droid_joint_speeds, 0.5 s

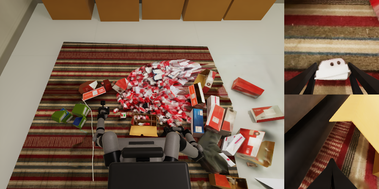R joints 8 50 -20 -77 5 -48 -83, 230 -177 62, -33 82 -48, 93 37 -1, 0. L joints -9 23 -4 -58 20 19 -10, 522 359 20, 66 1 -75, 1 -100 0, 54. Camera -92 9 1460, 47 -1 -88, -1 -100 1

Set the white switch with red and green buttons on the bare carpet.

[0.00, 0.00, 0.00, 0.00, 0.00, 0.00, 0.00, 1.00, -0.02, 0.00, 0.00, 0.01, -0.01, 0.01, 0.00, 0.07]
